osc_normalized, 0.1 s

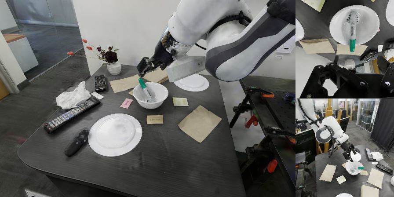R 586 -60 161, 41 -41 -81, 70 72 0, 87. Camera 503 438 441, 15 -76 -63, -98 -20 2

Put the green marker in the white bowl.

done
